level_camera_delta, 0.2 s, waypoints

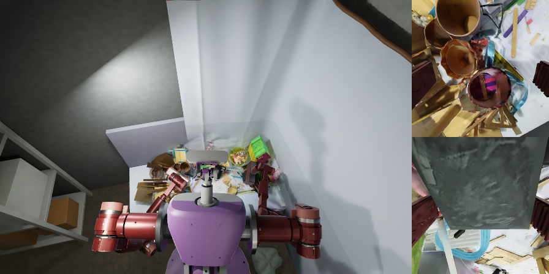R 292 1602 704, -19 97 16, -18 13 -98, 82. L -191 1428 630, 7 92 39, 83 17 -54, 92. Camera 1631, -1 83 56, 100 1 0

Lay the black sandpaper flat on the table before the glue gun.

R498476498499500500492 L500500500
